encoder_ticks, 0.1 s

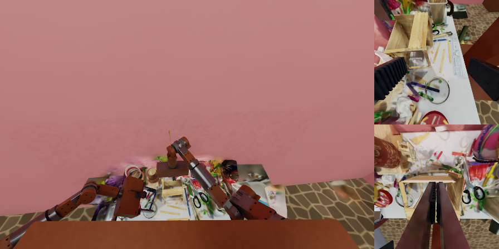R joints 137 -116 -121 -55 5 102 36, 406 69 151, 8 2 -100, 9 -100 -1, 1. L joints -83 -57 129 -123 -53 59 46, 292 178 143, 4 -74 -67, -100 -6 0, 88. Torso joints 90. Base. Camera 55 1 871, 75 -1 -66, -1 -100 1
3602,731,669,1425,2105,3205,2454,1,1100,1404,3521,646,1448,2715,2569,88,90,0,0,2048

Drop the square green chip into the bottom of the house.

3599,728,667,1423,2104,3207,2457,0,1105,1409,3520,639,1454,2719,2565,88,90,0,0,2048
